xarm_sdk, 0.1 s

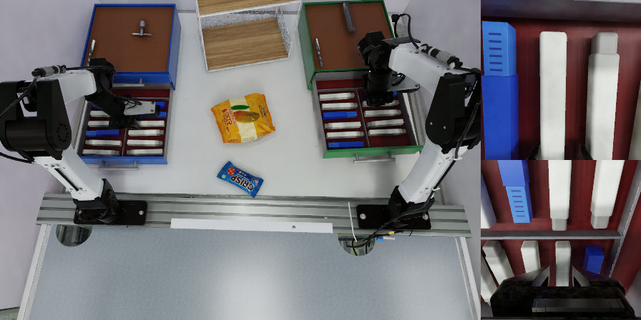R 350 -381 75, 3 -30 -95, 100 7 1, 28. L 286 366 32, 1 -31 -95, -100 -4 0, 27. Camera -162 28 898, 35 1 -94, 1 -100 0
right.set_servo_cartesian([349.8, -381.0, 74.7, 179.4, 17.7, 93.9])
right.set_gripper_position(247)
left.set_servo_cartesian([285.9, 365.7, 31.8, 179.9, -18.0, -87.8])
left.set_gripper_position(245)

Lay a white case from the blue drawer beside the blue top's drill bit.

right.set_servo_cartesian([352.0, -379.9, 68.9, 179.6, 17.6, 94.0])
right.set_gripper_position(242)
left.set_servo_cartesian([290.9, 365.8, 30.3, 180.4, -18.0, -88.0])
left.set_gripper_position(243)
